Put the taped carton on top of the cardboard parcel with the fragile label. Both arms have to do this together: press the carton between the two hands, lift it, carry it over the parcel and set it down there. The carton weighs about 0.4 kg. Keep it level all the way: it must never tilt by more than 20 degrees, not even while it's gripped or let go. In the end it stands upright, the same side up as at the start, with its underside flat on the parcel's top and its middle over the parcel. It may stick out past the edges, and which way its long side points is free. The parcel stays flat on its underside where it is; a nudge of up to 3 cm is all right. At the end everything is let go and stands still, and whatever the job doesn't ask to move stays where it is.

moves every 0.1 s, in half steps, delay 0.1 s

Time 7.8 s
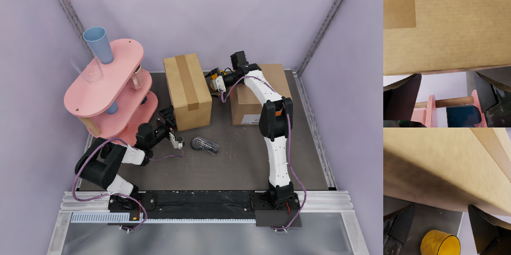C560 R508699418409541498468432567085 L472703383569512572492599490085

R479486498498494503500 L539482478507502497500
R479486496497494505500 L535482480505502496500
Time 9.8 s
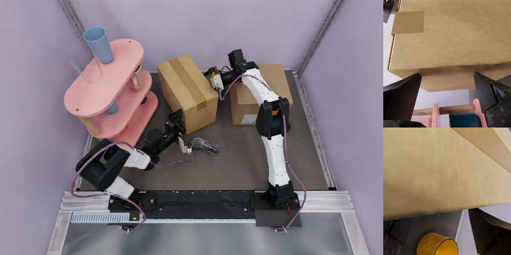C560 R506698419409541497468433567085 L482702377570510571494599492085

R494490494 L501496503
R494492494
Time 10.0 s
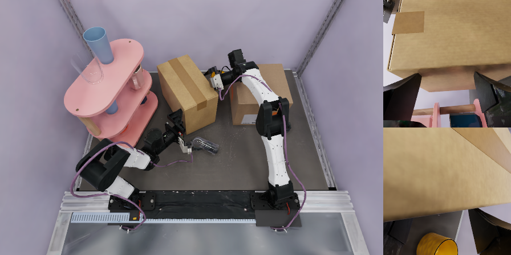C560 R505698419409541497468433567085 L482701377570509571494600493085

R494494494
R496494495
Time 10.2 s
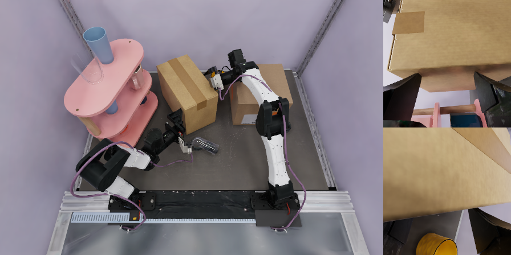C560 R505698419409541497468433566085 L482701377570509571494600493085

R496496495
R496496495
R496496495
R496496495
R496496495
R496498495 L502504501
R496498495 L502504501
R496498495 L502504501
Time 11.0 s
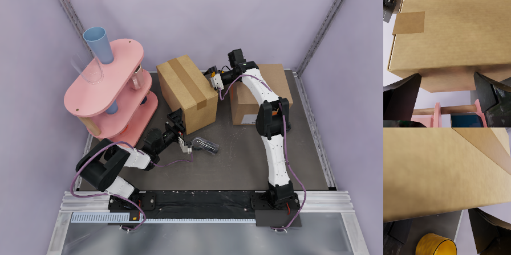C560 R505698419409540497468432566085 L482700378570508571494600494085

R514498504 L492504497
R530498513 L484506494
R535498516 L473506504
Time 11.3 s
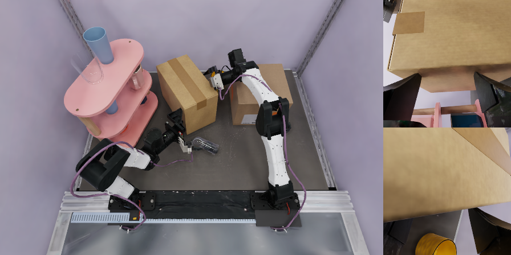C560 R505697420408540496468432566085 L482700378570508571495600494085

R542504513499500502500 L463508512500500500500
R544512513501502498500 L455510535501498498500
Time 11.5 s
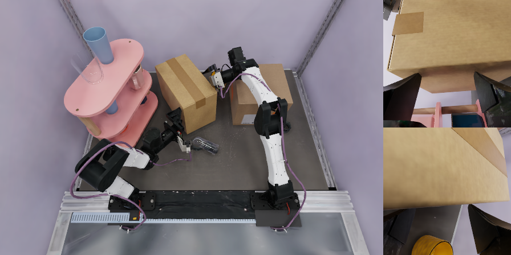C560 R505695420408538494468431565085 L481699379571507571495600494085

R543518514504504493500 L451512552
R542522520508506491500 L456512559502498497500
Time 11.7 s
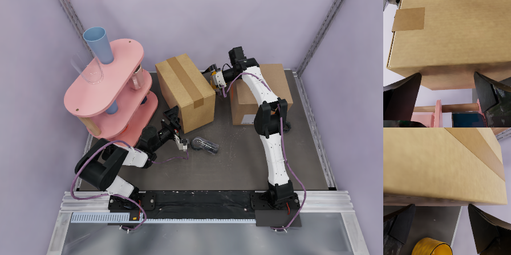C560 R505694419407535492468432566085 L477699381570506571496600495085

R543522526511508491500 L467506557
R544524531512510489500 L477504542503500495500
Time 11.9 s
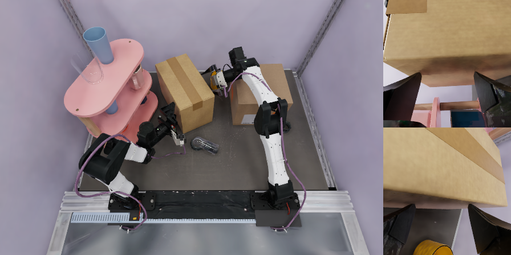C560 R504693418406534490468431565085 L473700387569505572497600496085

R544526531513510487500 L482510531
R544528531513512487500 L485512526
